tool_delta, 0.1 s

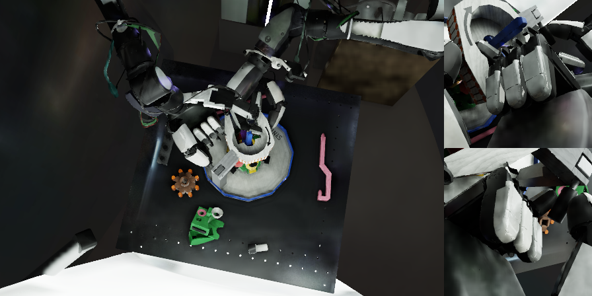R -35 1029 242, 20 39 -90, -31 -84 -44, 13, tips 20 90 71, 20 52 75, 16 74 8, 35 72 0, 52 73 -14. L 97 1029 316, 36 69 -63, -89 4 -46, 15, tips 33 -88 66, 30 -45 68, 20 -72 11, 36 -69 -3, 50 -67 -14. Camera 1182, 0 97 25, 100 0 0

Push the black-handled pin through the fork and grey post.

R502500502500500500487t500500500r500500500 L500500500500500500485t500500500i500501500
